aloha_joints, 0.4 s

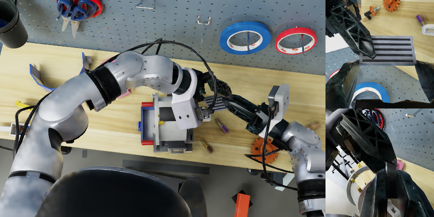R joints -20 -55 17 13 66 11 56, 285 -135 210, 44 89 -9, 77 -43 -48, 10. L joints -78 21 -65 37 25 -39 -35, 293 -107 204, 5 -73 -68, -8 68 -73, 66. Camera 105 -19 811, 23 3 -97, 14 -99 0
[-1.358, 0.374, -1.129, 0.645, 0.440, -0.685, -0.618, 0.80, -0.349, -0.966, 0.297, 0.219, 1.145, 0.196, 0.975, 0.12]

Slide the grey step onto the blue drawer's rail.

[-1.359, 0.373, -1.132, 0.651, 0.438, -0.695, -0.620, 0.31, -0.347, -0.965, 0.297, 0.218, 1.145, 0.194, 0.976, 0.28]
